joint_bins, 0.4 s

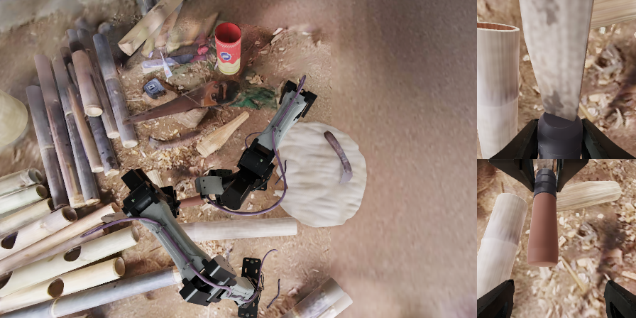R joints 63 46 46 -55 32 36, 172 -84 209, 69 20 -69, 29 -96 1, 64. L joints -41 119 113 -85 0 -59, 299 -27 164, 0 0 -100, 31 -95 0, 29. Camera 68 -5 940, 3 -26 -96, -99 -11 0

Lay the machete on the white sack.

134 128 125 132 130 128 181 128 128 128 128 128 128 0
